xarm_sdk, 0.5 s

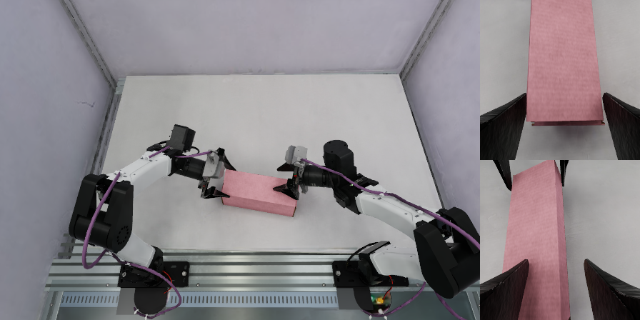R 242 -57 123, 25 92 -31, 97 -23 8, 58. L 245 84 100, -13 -91 -39, -96 21 -18, 79. Camera -167 21 946, 50 4 -87, 0 -100 -4
right.set_servo_cartesian([242.2, -56.8, 122.9, 165.1, -71.0, 90.7])
right.set_gripper_position(581)
left.set_servo_cartesian([244.6, 84.4, 99.8, -154.4, -64.7, -125.9])
left.set_gripper_position(788)

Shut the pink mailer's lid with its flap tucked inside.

right.set_servo_cartesian([239.5, -57.0, 117.5, 168.3, -70.6, 87.9])
left.set_servo_cartesian([233.6, 87.3, 99.2, -155.4, -64.9, -124.6])
left.set_gripper_position(638)
